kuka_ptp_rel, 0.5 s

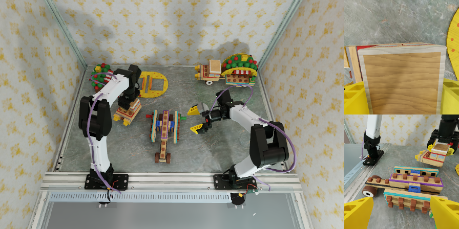R joints 11 89 52 -37 -75 -73, 245 -94 168, -12 96 -25, 99 12 -2, 74. L joints -12 117 97 -68 -11 -79, 394 225 94, 10 18 -98, 89 -45 1, 63. Camera -165 3 954, 49 -1 -87, 0 -100 1

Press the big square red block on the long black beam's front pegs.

R: GRIP(72.8)
L: PTP_REL {A1 0.88, A2 3.97, A3 4.86, A4 -4.49, A5 0.54, A6 -13.33}
L: GRIP(22.2)
